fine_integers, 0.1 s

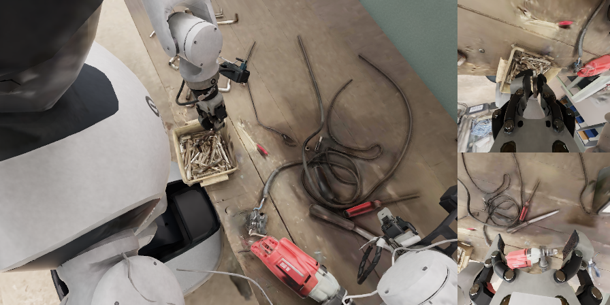R 460 -348 220, 55 14 -82, 26 -97 1, 120. L 250 57 99, 3 -33 -94, 35 -88 32, 8. Camera 145 -233 775, 14 30 -94, 91 -42 0
46023,-34784,22010,-29066,-3922,-9142,12020,25018,5744,9901,27591,5067,-419,778

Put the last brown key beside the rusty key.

46023,-34784,22011,-29066,-3922,-9143,12020,26637,8759,10231,27350,5364,-288,0
